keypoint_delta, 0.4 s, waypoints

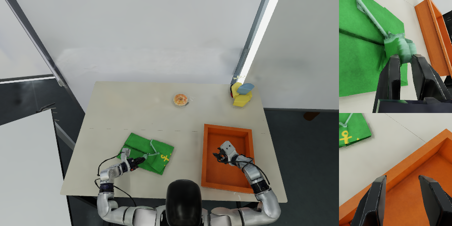R 239 950 393, -56 58 59, 73 1 68, 36. L -138 1039 390, 77 36 52, 58 -75 -33, 12. Camera 1122, 0 84 55, 100 0 0

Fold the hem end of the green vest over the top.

R499501499500499502501499502 L492499503513480494487516510
